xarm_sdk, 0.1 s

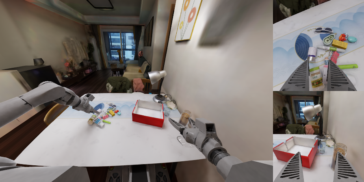R 216 -265 205, 93 -2 -36, -1 -100 1, 119. L 408 390 86, 49 -8 -87, -39 -91 -14, 66. Base. Camera -118 26 614, 87 -2 -50, -2 -100 1
right.set_servo_cartesian([215.5, -265.2, 205.2, 178.1, -69.1, 0.9])
right.set_gripper_position(840)
left.set_servo_cartesian([407.6, 390.0, 85.9, -171.2, -28.5, -27.2])
left.set_gripper_position(466)
base.move(0.0, 0.0, 0.0)

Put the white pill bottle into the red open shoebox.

right.set_servo_cartesian([215.5, -265.2, 205.1, 178.1, -69.0, 0.9])
left.set_servo_cartesian([421.3, 397.4, 92.5, -170.1, -28.2, -28.5])
left.set_gripper_position(465)
base.move(-0.1, 0.0, 0.0)
